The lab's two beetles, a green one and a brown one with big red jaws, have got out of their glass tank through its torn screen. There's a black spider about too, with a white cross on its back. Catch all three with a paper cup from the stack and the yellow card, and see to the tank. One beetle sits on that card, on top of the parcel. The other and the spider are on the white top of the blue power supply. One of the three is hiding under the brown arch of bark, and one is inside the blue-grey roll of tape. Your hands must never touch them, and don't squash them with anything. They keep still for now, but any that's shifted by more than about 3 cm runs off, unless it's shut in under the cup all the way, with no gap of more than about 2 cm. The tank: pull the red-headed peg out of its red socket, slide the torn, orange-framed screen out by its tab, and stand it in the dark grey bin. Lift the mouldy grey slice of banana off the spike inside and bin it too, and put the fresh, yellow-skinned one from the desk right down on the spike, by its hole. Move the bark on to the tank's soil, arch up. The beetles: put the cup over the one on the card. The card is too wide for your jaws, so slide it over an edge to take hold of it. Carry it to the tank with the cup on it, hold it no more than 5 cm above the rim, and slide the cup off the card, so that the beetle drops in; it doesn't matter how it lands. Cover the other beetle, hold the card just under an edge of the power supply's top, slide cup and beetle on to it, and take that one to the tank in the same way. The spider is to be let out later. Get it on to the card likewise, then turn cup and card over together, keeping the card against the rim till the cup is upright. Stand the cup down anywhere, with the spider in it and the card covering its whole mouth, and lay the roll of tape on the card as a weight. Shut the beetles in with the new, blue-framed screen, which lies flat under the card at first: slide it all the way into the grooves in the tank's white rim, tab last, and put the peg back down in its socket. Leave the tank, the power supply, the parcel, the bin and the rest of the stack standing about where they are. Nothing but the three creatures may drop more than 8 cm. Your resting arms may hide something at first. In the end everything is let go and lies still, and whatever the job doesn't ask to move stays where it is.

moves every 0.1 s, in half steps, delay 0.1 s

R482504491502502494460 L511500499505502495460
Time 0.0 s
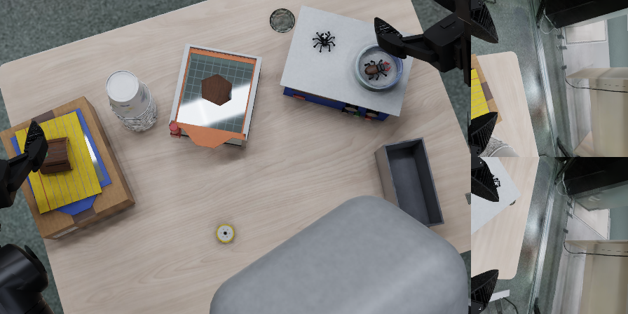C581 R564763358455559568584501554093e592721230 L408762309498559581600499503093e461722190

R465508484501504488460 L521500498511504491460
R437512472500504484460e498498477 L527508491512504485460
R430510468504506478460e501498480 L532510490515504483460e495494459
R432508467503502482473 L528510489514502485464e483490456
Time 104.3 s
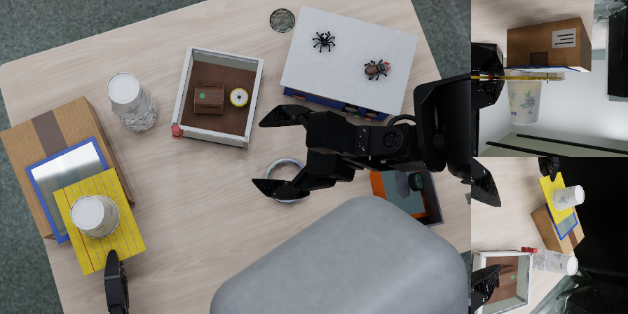C581 R505757293424564510512500599081e630672283 L450782255488500599500400500004e462705150

L565490499500514500497
L565492505502512501497
L563494513502512501497
L563496519501512498497e498506508
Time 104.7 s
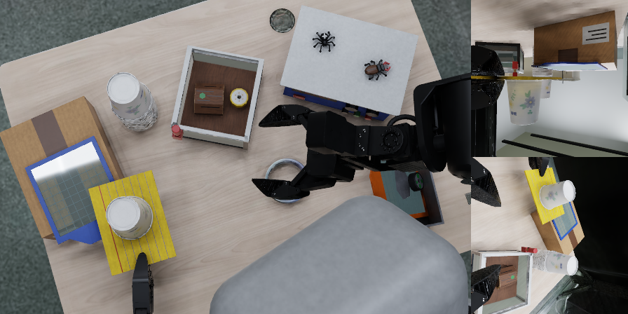C581 R505757293424564510512500599081e630672283 L463781255498500600500400500004e462704148

L561494527502512499497
L562492530502514501497
L558496530502514501497
L557494532502512501497
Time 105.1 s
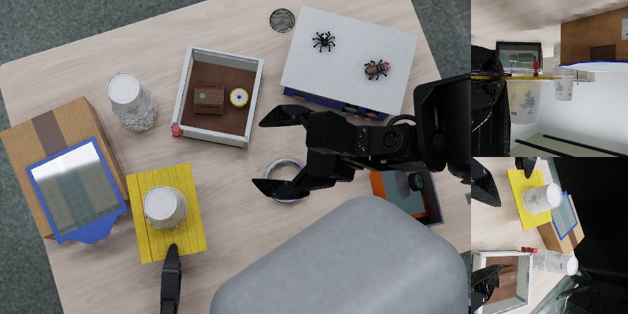C581 R505757293424564510512500599081e630672283 L476780259507501600500400501004e463706150

L557498534502512501497
L556496536502512499497
L550498543502514499497
L548498544502514501497
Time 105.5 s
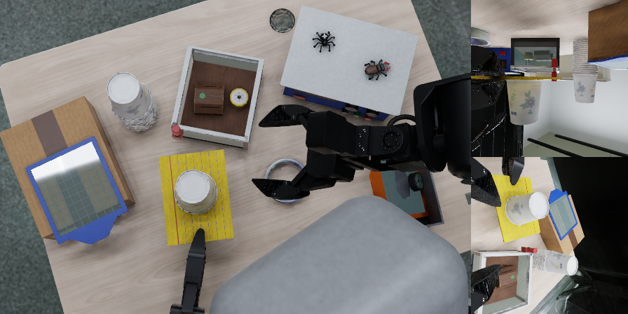C581 R505757293424564510512500599081e630672283 L487780265516500599500400500004e463708154

L527498530502508501497
L521498529502506499497
L521504531500506500497
L520500534502506501497e484514527
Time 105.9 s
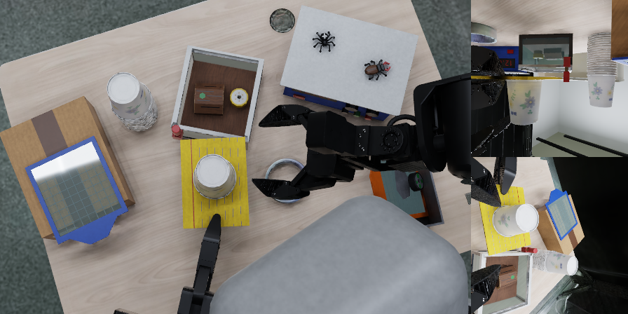C581 R505757293424564510512500599081e630672283 L493781271522500598500400500004e463711158

L513498527502506501497e482512522
L511500520502506501497
L507500519500504500497
L508500517
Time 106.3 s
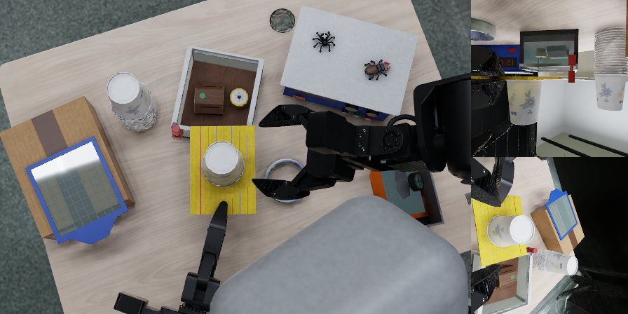C581 R505757293424564510512500599081e630672283 L496781276526500597500400500004e461713162

L508498517502504501497
L510498517
L507500519502504501497
L506498514e488506513
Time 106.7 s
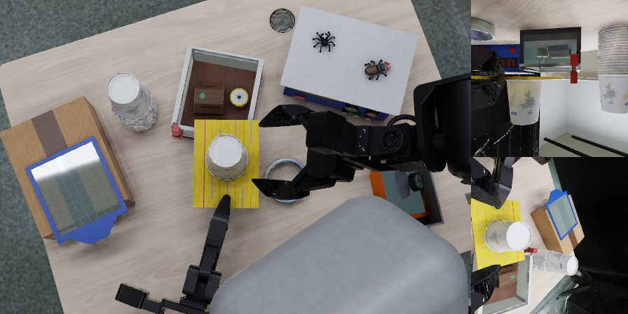C581 R505757293424564510512500599081e630672283 L497781279527500596500400500004e461714164

L502498509
hold
hold
hold
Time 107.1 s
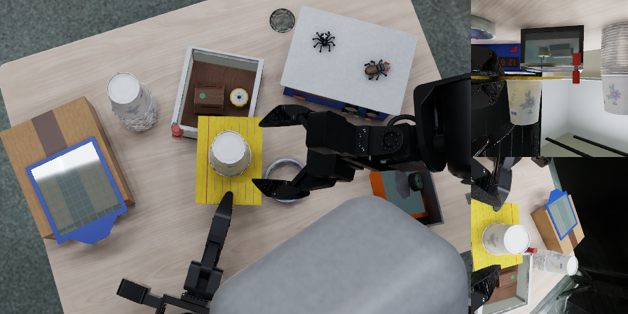C581 R505757293424564510512500599081e630672283 L498781280528499596500400500004e460715165

hold
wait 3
R488514505
R476528510
R472534513
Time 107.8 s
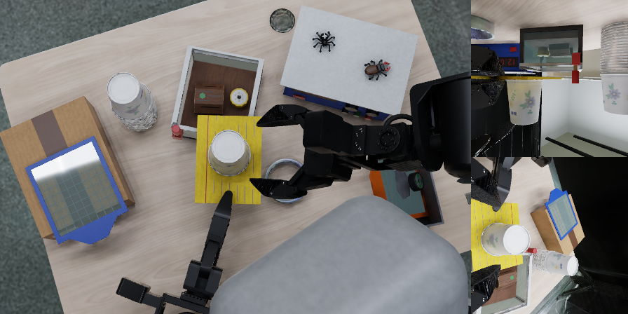C581 R503759293424564509512500599081e628673283 L497781280528499596500400499004e459715165

R474532512
R481524509
R483520508
R484518506
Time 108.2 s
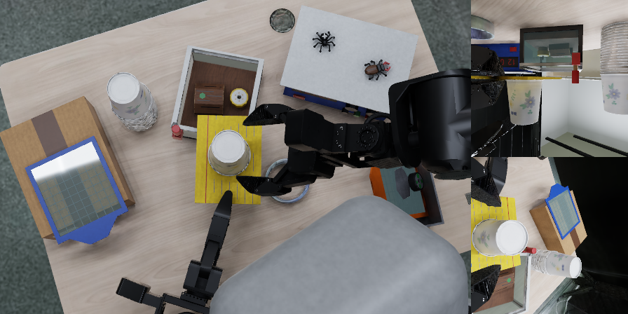C581 R498765295424564509512500599081e623678286 L497781280528499596500400499004e459715165

R484514504
R488512505
R493508504
R493508504
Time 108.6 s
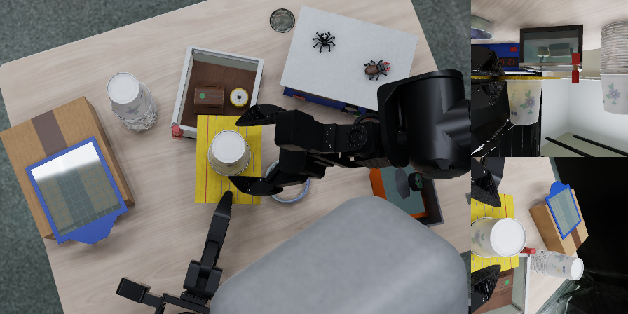C581 R496767295424564509512500599081e620680287 L497781280528499596500400499004e459715165

R491510504
R488510505
R493508504
R497502503499500502495
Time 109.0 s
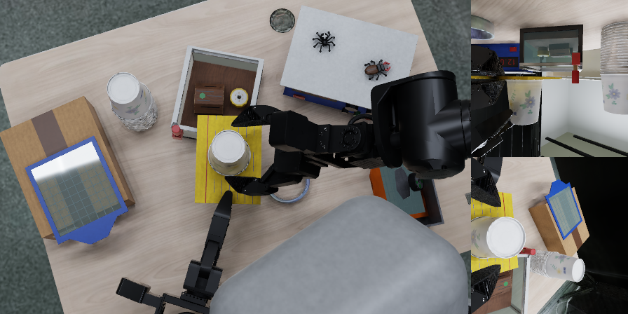C581 R494769295424564509512500599081e618682287 L497781280528499596500400499004e459715165

R499500504499500502495
R501500502500500500492
R501500502500500500492
R499500502500500500492
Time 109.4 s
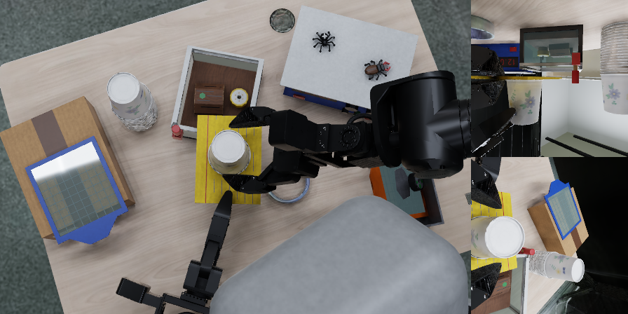C581 R494770295424564509512500599075e618682287 L497781280528499596500400499004e459715165

R499500502500500500492
R501500502500500500492
R501500502500500500492
R499500502500500500492
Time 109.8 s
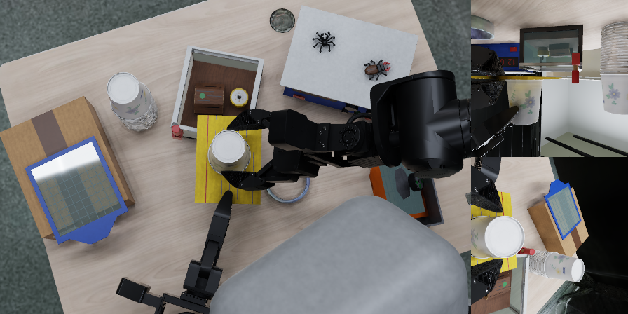C581 R494769296424564509512500599066e618682287 L497781280528499596500400499004e459715165

R499500502500500500492
R500500500500500500492
R500500500500500500495
R500500500500500500495
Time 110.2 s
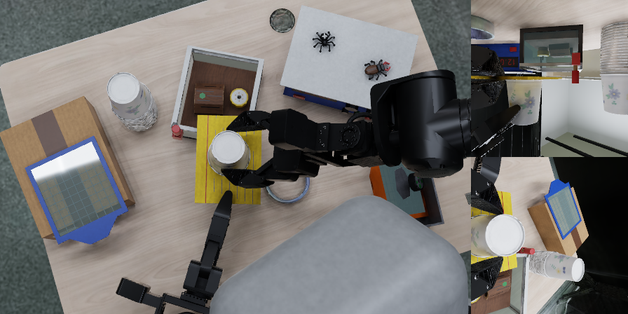C581 R494770296424564509512500599062e618682287 L497781280528499596500400499004e459715165

R500500500500500500506
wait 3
R501500519
R500500539
R501500556
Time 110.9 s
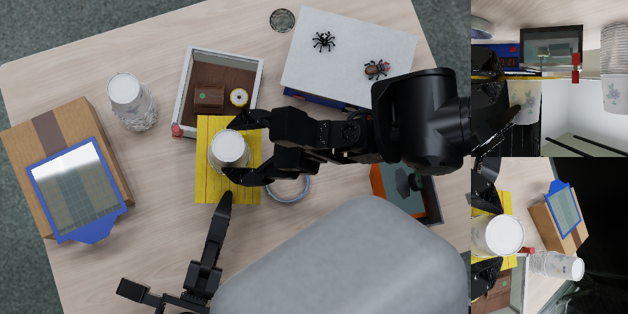C581 R494770298424564508511501599062e618682288 L497781280528499596500400499004e459715165

R501500558
R500500560
R499498558
R498498537
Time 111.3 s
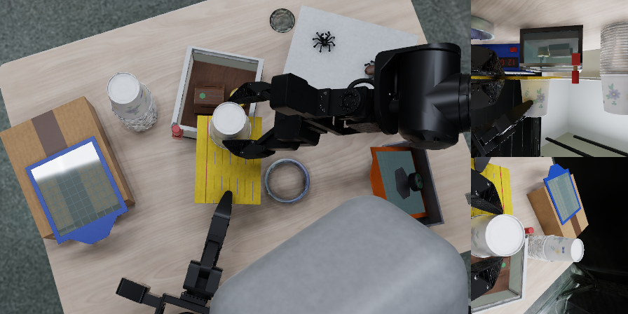C581 R494770309424564508511501599062e616681289 L497781280528499596500400499004e459715165

R500498531
R498500531
R499500535
R498498522e497508497
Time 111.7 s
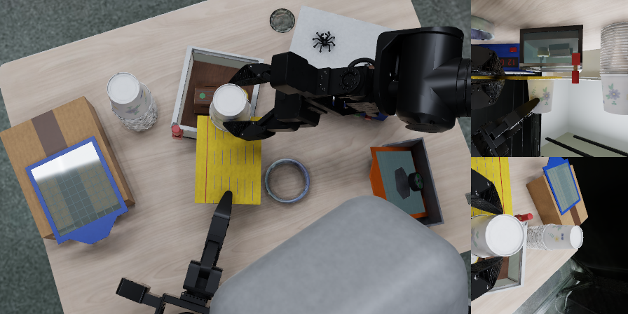C581 R495770316424564509511500599062e615680291 L497781280528499596500400499004e459715165

R499498518e499508496
R498500516
R500502515
R499500512
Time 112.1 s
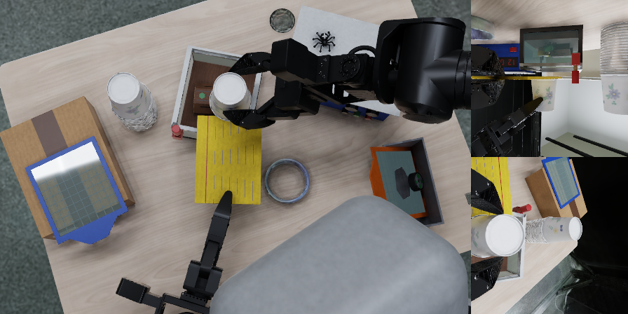C581 R495770320424564509512500599062e614681290 L497781280528499596500400499004e459715165

R498498514
R498498516
R497498512
R496498505
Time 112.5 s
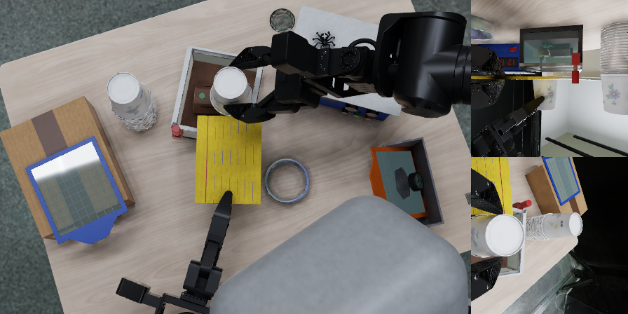C581 R495770322424564509512500599062e614681291 L497781280528499596500400499004e459715165

hold
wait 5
R504482501 L501500480
R508466500 L501500459
R533470507 L527502447498504501497
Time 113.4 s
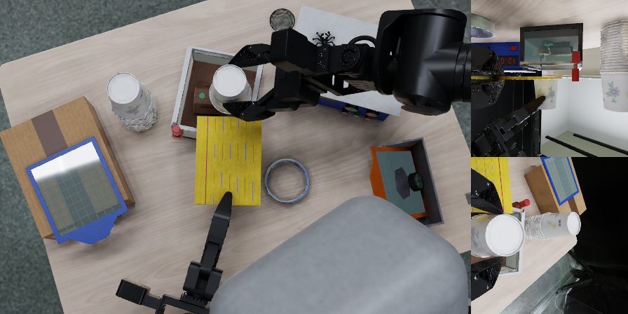C581 R495768323424564509512501599062e614680291 L497780278528498596500400498004e460714164

R559486510 L553500452498508501497
R563500511 L556496462499508498497
R560502508 L559498483499508498497
R565504503 L566500502500510500497
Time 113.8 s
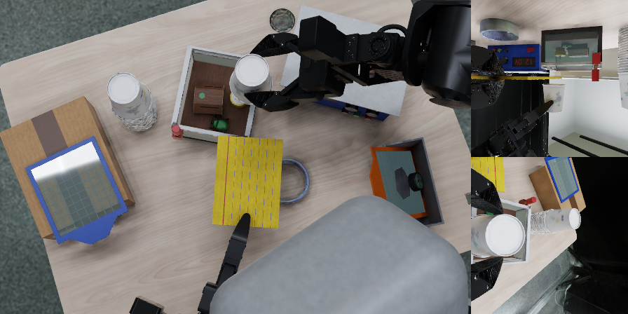C581 R504764325423563509512500599062e621676288 L506780270533499594500400499004e461713161

R575508508 L573500512500512500497
R551510504 L545502508498506499497
R550508506e525496476 L546502513498506499497
R561506506e531494471 L559508520499510502497
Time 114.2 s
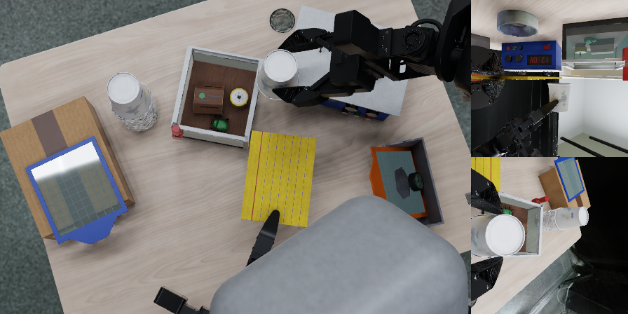C581 R515764327423563509511500599062e627673285 L518780272539499592500400499004e464714163

R575506514 L571504528500512500497
R550506507 L545504519498506499497
R552504508 L537512523500506500497
R562502509 L541526532499510502497e505522555
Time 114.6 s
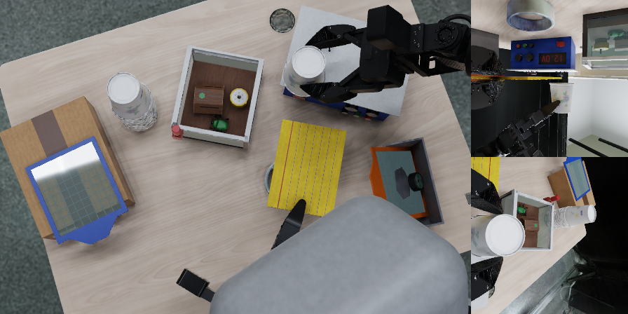C581 R526763328423563508511501599062e633671280 L529781277545500590500400499004e468718170

R583508516 L546524544500510500497e504524568
R579508514 L534522536500508500497
R580508512 L524520527500508500497
R578510509 L516522523498506501497
